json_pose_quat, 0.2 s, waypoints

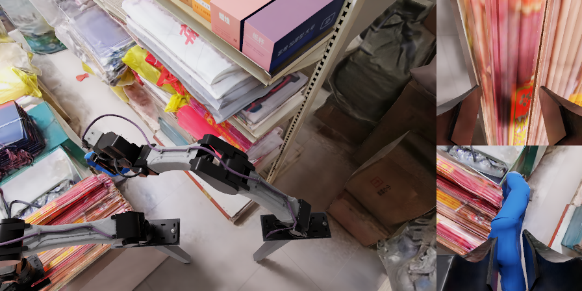R 234 378 -1, 33 82 -46, 93 -37 0, 27. L -96 662 -265, -22 27 -94, 78 62 -1, 73. Camera -151 0 795, 47 -1 -88, -4 -100 -2
{"right": {"position": [0.234, 0.378, -0.001], "rotation": [0.292, -0.709, -0.477, -0.430], "gripper": 0.027}, "left": {"position": [-0.096, 0.662, -0.265], "rotation": [0.163, -0.427, -0.886, -0.075], "gripper": 0.073}}

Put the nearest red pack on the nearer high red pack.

{"right": {"position": [0.234, 0.377, -0.001], "rotation": [0.290, -0.710, -0.479, -0.427], "gripper": 0.000}, "left": {"position": [-0.096, 0.662, -0.264], "rotation": [0.161, -0.428, -0.886, -0.073], "gripper": 0.032}}
